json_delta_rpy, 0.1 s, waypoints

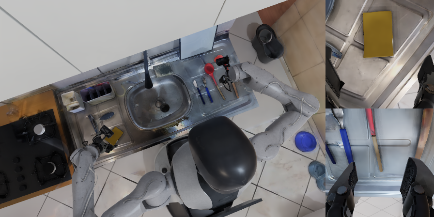R 381 -332 120, 10 1 -99, -5 -100 -2, 61. L 288 436 124, 26 -36 -89, -85 -52 -4, 105. Camera 194 137 1345, 13 -5 -99, -35 -94 0

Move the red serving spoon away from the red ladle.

{"right": {"position": {"x": 0.1, "y": -4.5, "z": 12.0}, "rotation": {"roll": 0.4, "pitch": -0.7, "yaw": 0.3}}, "left": {"position": {"x": 0.1, "y": 0.1, "z": 0.1}, "rotation": {"roll": -0.3, "pitch": 0.3, "yaw": -0.3}, "grip": 0.88}}
